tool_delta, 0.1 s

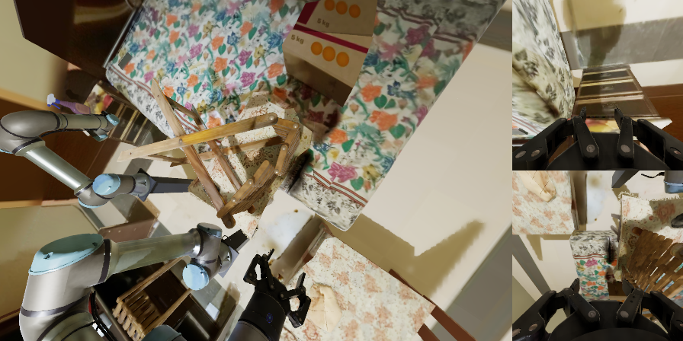R -44 454 -191, 25 88 40, -82 -3 58, 87. L -1536 928 567, -47 78 42, -66 0 -75, 60. Camera 1458, -27 96 10, 96 27 0

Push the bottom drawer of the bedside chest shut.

R500500500500500500501 L490502483499500499501
